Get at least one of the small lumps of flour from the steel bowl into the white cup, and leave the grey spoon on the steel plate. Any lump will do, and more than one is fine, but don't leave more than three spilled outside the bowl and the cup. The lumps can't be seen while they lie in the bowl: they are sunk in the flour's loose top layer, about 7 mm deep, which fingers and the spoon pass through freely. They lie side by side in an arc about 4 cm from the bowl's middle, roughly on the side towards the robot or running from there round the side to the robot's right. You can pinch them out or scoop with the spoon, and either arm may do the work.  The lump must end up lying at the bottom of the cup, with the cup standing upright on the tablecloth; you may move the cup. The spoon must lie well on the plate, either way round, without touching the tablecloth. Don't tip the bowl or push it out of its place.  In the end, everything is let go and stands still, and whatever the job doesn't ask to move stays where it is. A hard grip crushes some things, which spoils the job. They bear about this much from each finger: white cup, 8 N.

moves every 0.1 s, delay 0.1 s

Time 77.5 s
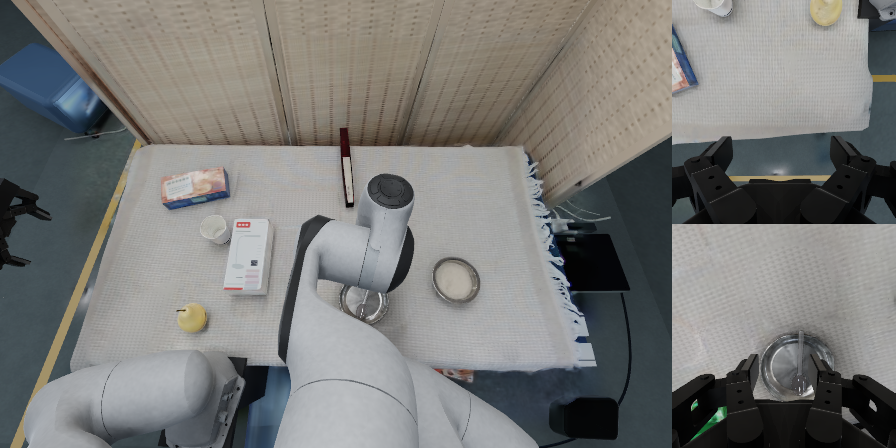C566 R525681307500600500594500465045e513565202 L358640302500600500494500400085e421560201

done
